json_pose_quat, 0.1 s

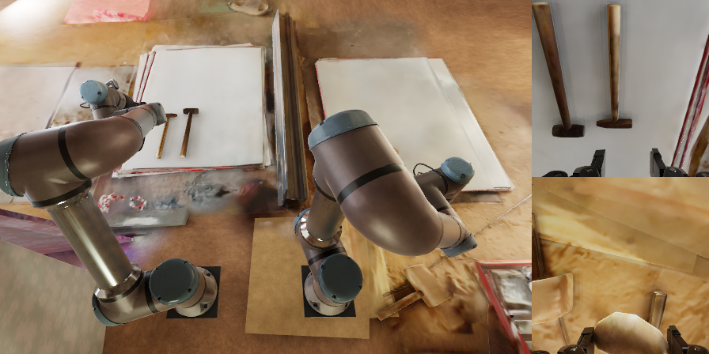R 206 -546 140, -13 -4 -99, 97 23 -13, 66. L 712 516 218, 56 0 -83, 0 100 0, 42. Camera -133 -41 1069, 51 2 -86, -1 -100 -2
{"right": {"position": [0.206, -0.546, 0.140], "rotation": [0.038, -0.620, -0.782, 0.054], "gripper": 0.066}, "left": {"position": [0.712, 0.516, 0.218], "rotation": [0.294, -0.001, 0.956, -0.001], "gripper": 0.042}}

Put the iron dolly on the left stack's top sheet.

{"right": {"position": [0.281, -0.457, 0.158], "rotation": [0.028, -0.529, -0.847, 0.053], "gripper": 0.026}, "left": {"position": [0.712, 0.516, 0.219], "rotation": [0.293, -0.001, 0.956, -0.001]}}
